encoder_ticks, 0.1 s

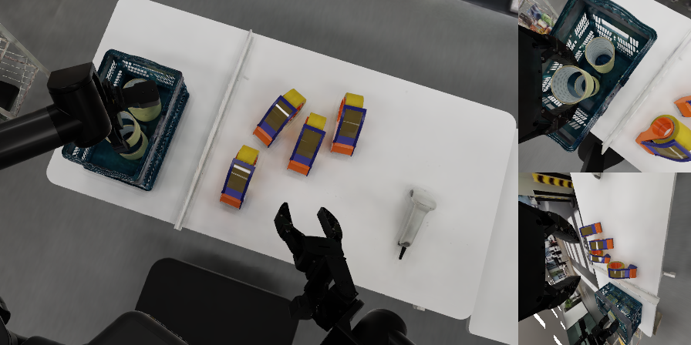R joints -41 -82 77 -145 84 3 40, 378 -144 269, 69 38 -62, -19 92 35, 79. L joints -72 54 -86 -97 29 74 -44, 449 334 140, 0 1 -100, -84 -54 0, 85. Camera 235 -78 1293, 18 4 -98, 30 -96 1
1579,1114,2925,396,3003,2082,2499,79,1224,2660,1065,941,2374,2886,1544,85

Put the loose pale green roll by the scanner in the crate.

1579,1114,2925,396,3003,2082,2499,80,1276,2636,1070,1001,2374,2839,1575,43
